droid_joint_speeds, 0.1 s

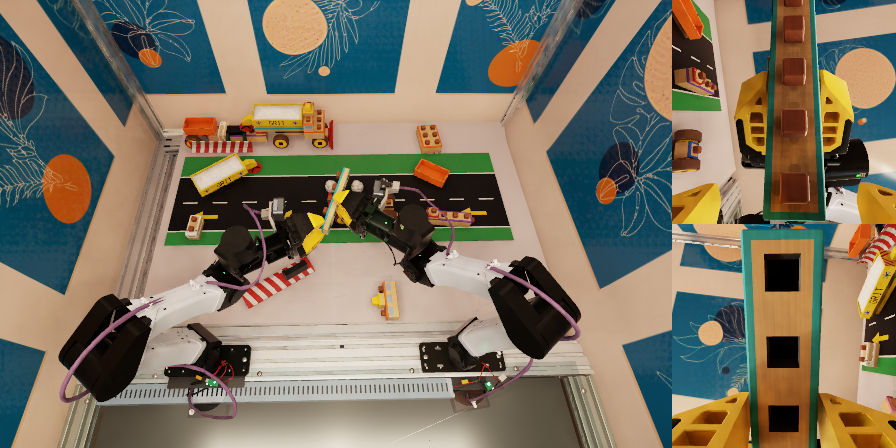R joints 37 80 32 52 -20 85, 296 -13 243, 55 83 7, 13 -1 -99, 31. L joints -37 67 22 48 27 -84, 236 33 232, 43 -90 4, -13 -2 99, 66. Camera -166 -1 943, 50 -1 -87, -1 -100 0

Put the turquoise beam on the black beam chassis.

[0.01, -0.02, -0.01, -0.04, -0.01, -0.01, 1.00, -0.07, 0.11, 0.07, 0.03, -0.06, 0.00, 0.30]
